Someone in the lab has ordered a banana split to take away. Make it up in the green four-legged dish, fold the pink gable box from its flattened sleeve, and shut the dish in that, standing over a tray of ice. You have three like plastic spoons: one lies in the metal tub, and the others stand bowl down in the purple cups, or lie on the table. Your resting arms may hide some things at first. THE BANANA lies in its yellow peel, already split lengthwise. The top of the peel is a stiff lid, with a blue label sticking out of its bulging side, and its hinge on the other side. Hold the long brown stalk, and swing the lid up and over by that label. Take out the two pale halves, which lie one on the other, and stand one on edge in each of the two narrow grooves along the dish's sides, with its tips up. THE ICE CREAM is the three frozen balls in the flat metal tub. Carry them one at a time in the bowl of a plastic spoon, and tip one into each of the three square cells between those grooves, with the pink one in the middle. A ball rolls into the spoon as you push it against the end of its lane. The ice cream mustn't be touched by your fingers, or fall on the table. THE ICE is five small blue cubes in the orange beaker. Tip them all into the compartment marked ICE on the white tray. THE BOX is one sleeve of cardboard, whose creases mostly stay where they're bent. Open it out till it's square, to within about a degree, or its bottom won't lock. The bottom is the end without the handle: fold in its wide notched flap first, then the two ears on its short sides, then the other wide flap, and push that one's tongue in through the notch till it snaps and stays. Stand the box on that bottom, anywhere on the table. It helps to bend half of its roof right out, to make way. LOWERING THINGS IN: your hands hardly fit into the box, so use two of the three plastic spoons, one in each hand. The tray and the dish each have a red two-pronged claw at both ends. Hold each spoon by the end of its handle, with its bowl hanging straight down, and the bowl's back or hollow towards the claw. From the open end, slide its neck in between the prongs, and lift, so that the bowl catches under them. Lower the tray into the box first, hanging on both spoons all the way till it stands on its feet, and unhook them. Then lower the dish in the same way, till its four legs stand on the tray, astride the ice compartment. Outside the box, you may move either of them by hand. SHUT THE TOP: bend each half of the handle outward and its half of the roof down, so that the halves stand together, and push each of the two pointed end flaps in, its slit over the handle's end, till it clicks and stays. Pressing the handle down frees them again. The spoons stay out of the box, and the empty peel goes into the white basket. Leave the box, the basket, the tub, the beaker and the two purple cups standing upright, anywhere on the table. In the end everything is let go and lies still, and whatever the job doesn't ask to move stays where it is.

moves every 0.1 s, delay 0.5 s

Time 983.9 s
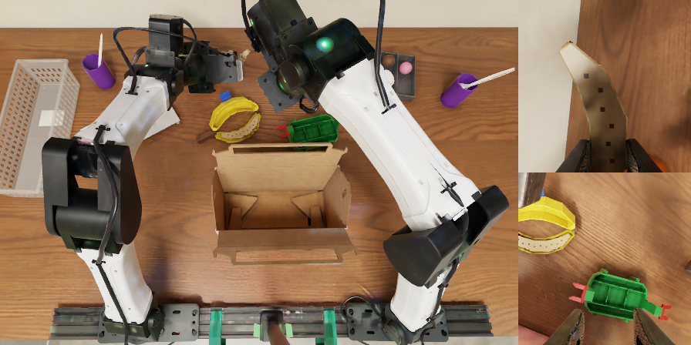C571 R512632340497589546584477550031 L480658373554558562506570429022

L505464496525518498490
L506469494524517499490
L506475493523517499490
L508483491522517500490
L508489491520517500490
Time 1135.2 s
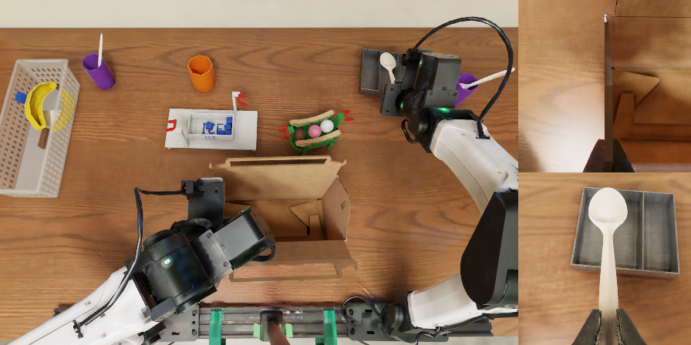C571 R575662357505570571600499494010 L479648279496586550600502506002

R507521494499503500491
R505520492498502500491
R505520491497502500491
R504520492497502500491
R504519492
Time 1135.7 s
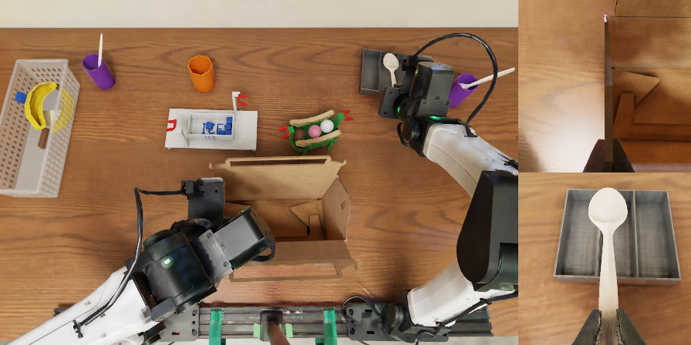C571 R578669361508566574599501489010 L479648279496586550600502506002

R504517491
R504514491
R503511491
R503511492
R504511492
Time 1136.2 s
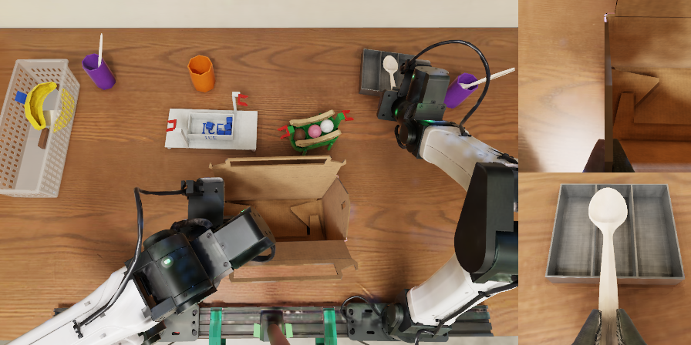C571 R579672361509566574599501488010 L479648279496586550600502506002

R503511492
R503509493
R502505496
R501502498
R501500500
hold
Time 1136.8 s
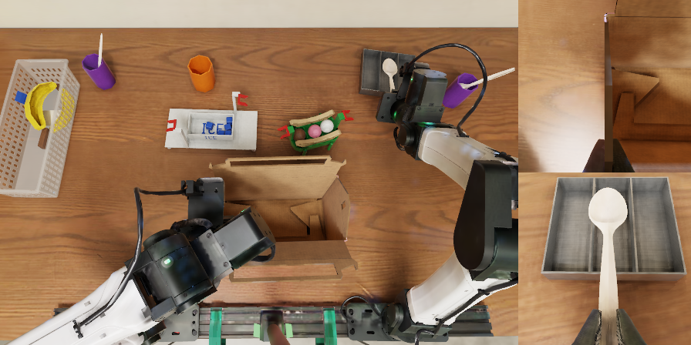C571 R579675360509567574599501487010 L479648279496586550600502506002

hold
hold
hold
R500503500
R500506500
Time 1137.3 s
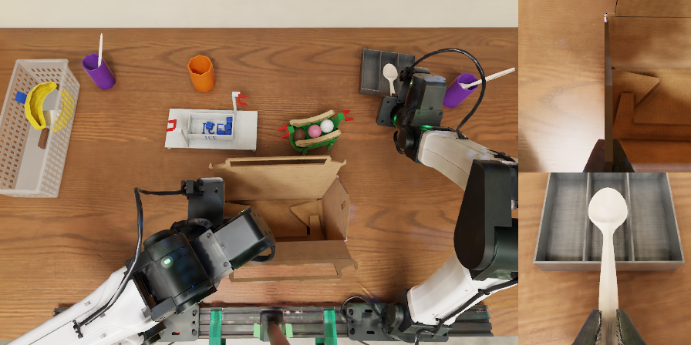C571 R580676359510568573599501486010 L479648279496586550600502506002

R500508500
R500510499
R500510499
R500510499
R500507499500500500521
R500504499500500500521
R500501500500500500515
hold
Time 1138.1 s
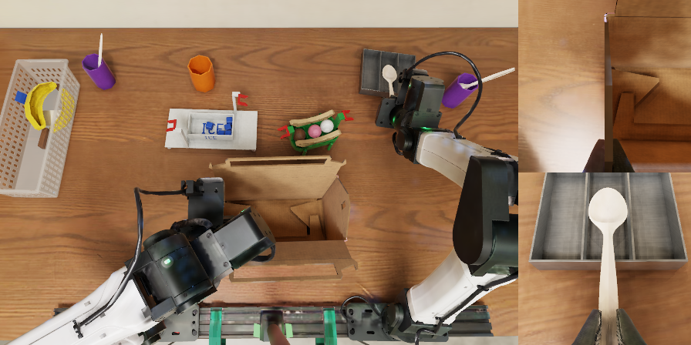C571 R580679359510568573599501486010 L479648279496586550600502506002

hold
hold
hold
hold
hold
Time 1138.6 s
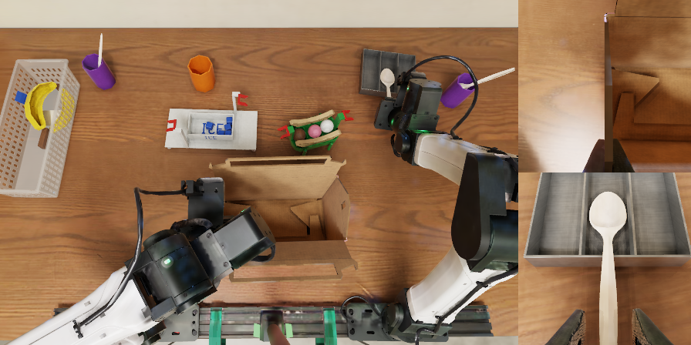C571 R580680359510568573599501486030 L479648279496586550600502506002

hold
R498482486
R497464473500499500500
R496445464501496500500
R496425469506494499500
R494426468506492499493
R491434465503489499493
R483441462502486499492
R478442463502485499495
R471440465504483499493
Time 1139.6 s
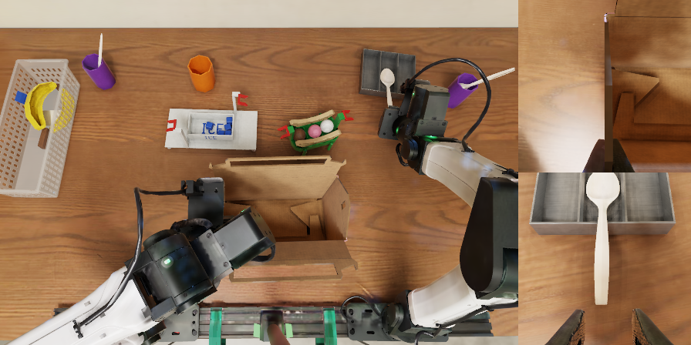C571 R580671348510571569599500486030 L479648279496586550600502506002

R466438467505482499495
R462436469506481499493
R458436468506480499495
R456440467505480500495
R454442466505481500500
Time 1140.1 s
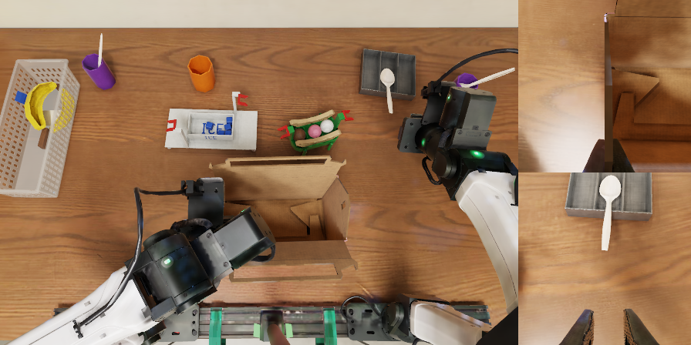C571 R577652328503576565600500496017 L479648279496586550600502506002

R457449469505483500500
R461455473506485500500
R466461475505487500500
R466466475504488501494
R467467475503490501494
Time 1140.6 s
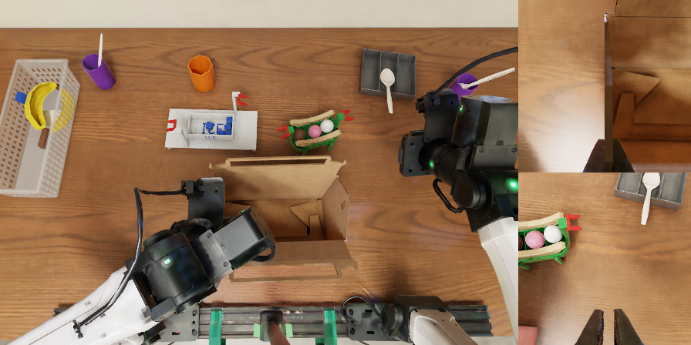C571 R562634312490578561599500516006 L479648279496586550600502506002

R467467474503491501500
R466470476503491501500
R465474478503492502500
R465478479502492502500
R464488484501493501500
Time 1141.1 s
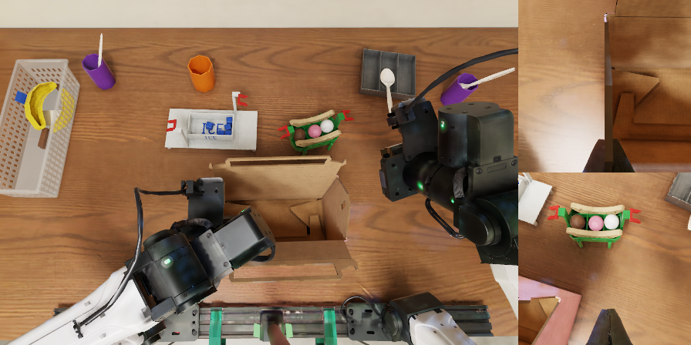C571 R547625301478579557593500537000 L479648279496586550600502506002

R462494489501494501500
R462500492501495501500
R465500495501496502500
R469500496501497503500
R481510500502498503500
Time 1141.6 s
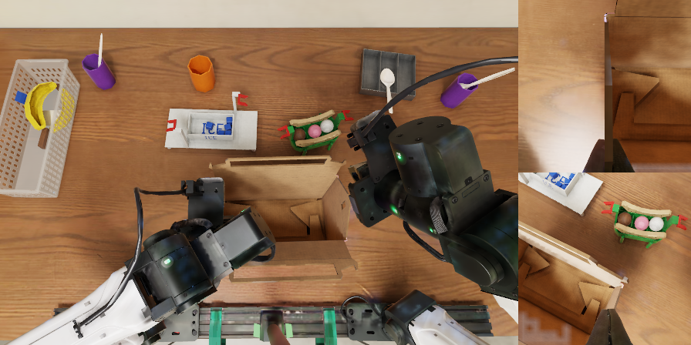C571 R533619292470580552587499550000 L479648279496586550600502506002

R492520503
R501518500
R503516499
R501512501
R503516501
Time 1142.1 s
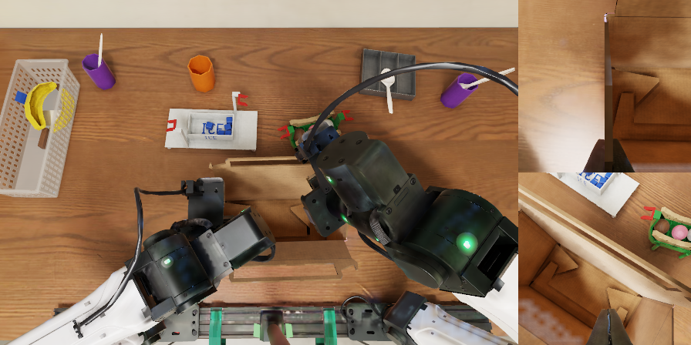C571 R517623290466581548582500557000 L479648279496586550600502506002

R503509498
R502505498
R500503498502497501500
R501504498501497501500
R501504498501497501500
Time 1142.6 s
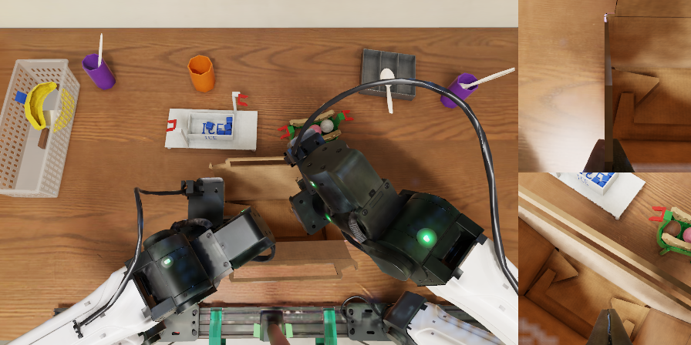C571 R515633292466581549582500557000 L479648279496586550600502506002

R500503498501497501500
R500503498501497501500
R500503498501497501500
R500502498501497501500
R499500497501496501500
